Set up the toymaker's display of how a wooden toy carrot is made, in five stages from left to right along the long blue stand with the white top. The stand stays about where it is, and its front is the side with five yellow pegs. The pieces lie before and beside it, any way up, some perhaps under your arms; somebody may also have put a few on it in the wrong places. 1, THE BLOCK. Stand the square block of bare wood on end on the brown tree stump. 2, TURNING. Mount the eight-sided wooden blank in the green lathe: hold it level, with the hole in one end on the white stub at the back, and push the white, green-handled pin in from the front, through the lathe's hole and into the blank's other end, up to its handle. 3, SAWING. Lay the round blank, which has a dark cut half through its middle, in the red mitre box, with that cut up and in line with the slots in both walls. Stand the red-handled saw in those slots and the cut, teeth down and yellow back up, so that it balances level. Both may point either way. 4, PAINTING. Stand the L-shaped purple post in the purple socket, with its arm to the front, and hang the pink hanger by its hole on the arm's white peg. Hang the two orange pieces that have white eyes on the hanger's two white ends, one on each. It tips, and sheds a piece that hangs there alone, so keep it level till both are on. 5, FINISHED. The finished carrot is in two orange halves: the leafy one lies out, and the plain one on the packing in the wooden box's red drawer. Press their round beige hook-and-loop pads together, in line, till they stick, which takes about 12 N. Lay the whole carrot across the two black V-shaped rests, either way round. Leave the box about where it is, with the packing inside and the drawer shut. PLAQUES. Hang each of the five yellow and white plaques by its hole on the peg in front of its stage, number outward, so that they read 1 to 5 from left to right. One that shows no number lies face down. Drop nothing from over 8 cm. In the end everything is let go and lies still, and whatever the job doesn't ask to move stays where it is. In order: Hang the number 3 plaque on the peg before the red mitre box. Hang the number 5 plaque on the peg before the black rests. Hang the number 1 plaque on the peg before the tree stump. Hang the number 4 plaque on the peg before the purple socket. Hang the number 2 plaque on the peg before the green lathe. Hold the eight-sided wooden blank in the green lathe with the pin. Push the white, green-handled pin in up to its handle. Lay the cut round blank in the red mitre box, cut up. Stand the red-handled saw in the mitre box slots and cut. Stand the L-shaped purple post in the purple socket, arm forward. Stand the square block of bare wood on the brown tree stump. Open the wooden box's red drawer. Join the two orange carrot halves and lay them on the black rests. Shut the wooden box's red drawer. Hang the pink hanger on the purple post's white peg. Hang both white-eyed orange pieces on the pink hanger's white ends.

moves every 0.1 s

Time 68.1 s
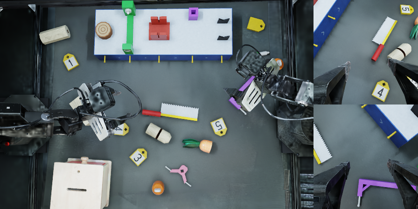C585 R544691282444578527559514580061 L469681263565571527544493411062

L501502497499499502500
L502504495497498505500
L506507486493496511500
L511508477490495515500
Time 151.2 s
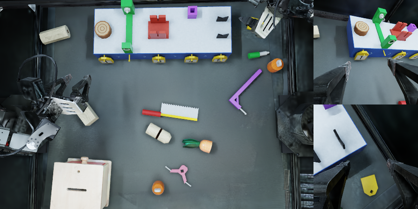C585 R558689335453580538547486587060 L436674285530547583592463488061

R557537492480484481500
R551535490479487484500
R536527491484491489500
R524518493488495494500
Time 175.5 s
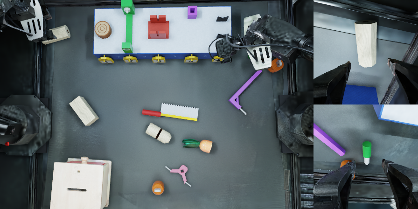C585 R565701306519598501483502599043 L402700326500600500475500597061

L500503499
hold
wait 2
R500502500 L499505499
R501505500 L500506499
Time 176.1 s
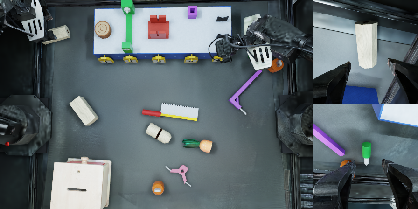C585 R565701306519598502483501599043 L402701326500600500475500597061

R502513500 L500513499
R504521499 L501519499
R507527499 L500524499
R508529499 L501526499
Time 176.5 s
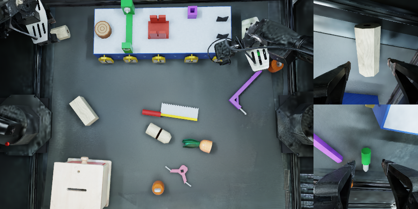C585 R565707306518598503482500598043 L402708326500600500474500597061

R509526500 L501523499
R509523499 L501519498
R508517499 L501512499
R507513498 L501508499
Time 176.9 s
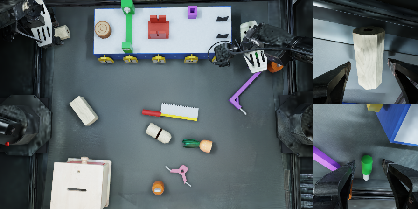C585 R566713307518598503481500598043 L402714326500600500474500597061

R506508498 L501504499
R507506498 L500502499
R506505498
R506504499
R506505498
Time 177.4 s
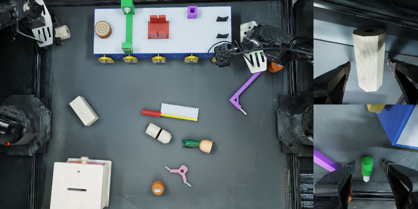C585 R566714307518598503482501598043 L402715326500600500474500597061

R506504498
R505503498
R503502499
hold
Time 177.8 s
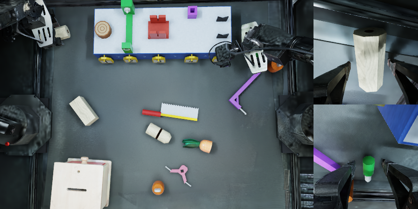C585 R567715306519598502483502598043 L402715326500600500474500597061

hold
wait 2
R500500501501499500466 L501499500
R500500500501499500466 L501499500
R500500500500500500479 L502498500
